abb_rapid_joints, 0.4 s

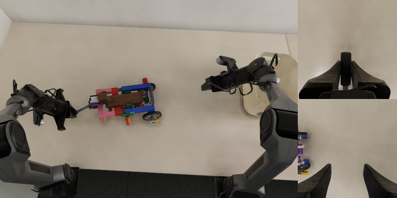R joints -8 112 -73 38 60 -37, 373 -226 91, 7 51 -86, 17 -85 -49, 52. L joints 19 96 -43 -26 49 -64, 243 318 57, 6 -32 -95, 97 25 -3, 16. Camera -3 0 878, 37 2 -93, 6 -100 0
T_ROB_R: MoveAbsJ [-7.6,112.2,-72.7,38.1,60.5,-37.1], vmax, fine, tool0;
T_ROB_R: g_MoveTo 51.5;
T_ROB_L: MoveAbsJ [18.7,95.7,-42.6,-26.0,49.5,-63.8], vmax, fine, tool0;
T_ROB_L: g_MoveTo 15.7;

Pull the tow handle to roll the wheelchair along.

T_ROB_R: g_MoveTo 51.0;
T_ROB_L: MoveAbsJ [28.4,95.9,-45.0,-22.0,52.9,-57.6], vmax, fine, tool0;
T_ROB_L: g_MoveTo 12.8;
